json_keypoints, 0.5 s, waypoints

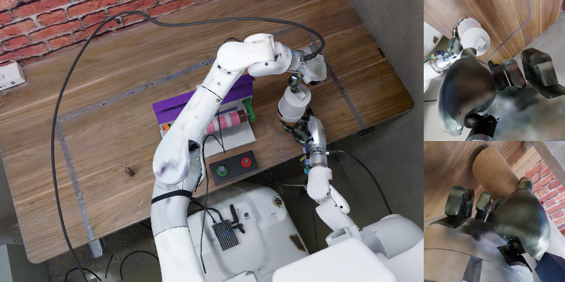R 442 -271 98, 90 41 -18, -41 91 2, 71, tips 36 -121 244, 36 -207 245, 32 -140 150, 53 -143 142, 67 -149 120. L 449 -275 325, 0 0 -100, 9 -100 0, 41, tips -9 141 240, -9 194 238, 4 149 142, 22 153 132, 41 163 118. Camera 101 162 1357, 28 -12 -95, -39 -92 0
{"right": {"points": [334.3, -320.1, 119.7, 460.4, -312.6, 97.4, 423.2, -230.0, 99.0], "thumb": [35.7, -121.3, 244.1], "index": [36.2, -207.0, 244.8], "middle": [31.6, -140.1, 149.8], "ring": [53.2, -143.4, 142.4], "little": [67.0, -149.0, 119.6]}, "left": {"points": [449.9, -274.2, 445.4, 451.9, -304.9, 325.5, 446.7, -244.2, 325.4], "thumb": [-8.6, 141.4, 239.5], "index": [-8.7, 194.2, 238.0], "middle": [4.1, 149.4, 142.3], "ring": [22.1, 153.1, 132.1], "little": [40.7, 162.5, 118.3]}}

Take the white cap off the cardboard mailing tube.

{"right": {"points": [331.9, -319.8, 100.7, 449.6, -292.4, 81.8, 430.3, -249.5, 82.2], "thumb": [35.7, -121.1, 244.1], "index": [36.2, -207.1, 244.8]}, "left": {"points": [449.8, -274.0, 437.0, 451.7, -304.6, 317.2, 447.0, -244.5, 316.9]}}
